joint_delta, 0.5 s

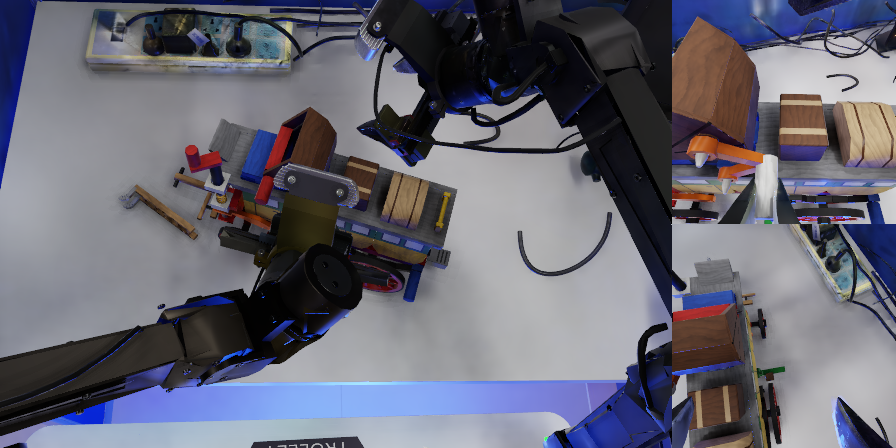R joints 21 98 106 -64 -24 -33, 375 -91 276, 31 56 -77, 87 -49 -1, 86. L joints -66 87 61 -14 -41 -28, 272 -24 202, 81 -28 -51, -31 -95 2, 12. Camera -4 10 856, 38 -7 -92, -4 -100 6

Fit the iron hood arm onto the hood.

R500500500500500500501 L498497494504499500488
